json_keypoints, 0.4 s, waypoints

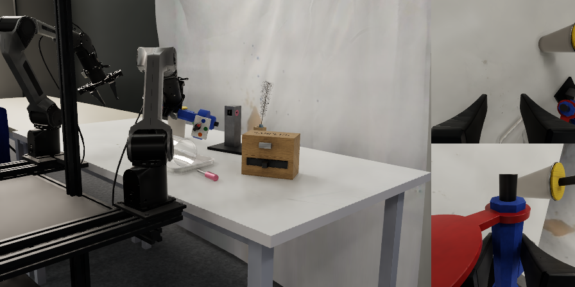R 411 166 137, 51 48 -71, 67 29 68, 32. L 249 348 180, 45 -1 -89, 80 -43 41, 44. Camera -523 -1103 349, 65 73 -20, 75 -66 0
{"right": {"points": [350.1, 108.5, 222.9, 394.0, 158.6, 119.7, 428.9, 173.7, 155.0]}, "left": {"points": [195.2, 349.1, 287.1, 275.2, 334.3, 193.2, 223.8, 362.1, 167.0]}}

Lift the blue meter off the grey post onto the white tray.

{"right": {"points": [319.6, 158.8, 181.7, 361.1, 197.2, 75.4, 370.8, 211.0, 86.1]}, "left": {"points": [195.4, 349.1, 287.2, 275.5, 334.1, 193.4, 223.5, 362.3, 166.8]}}
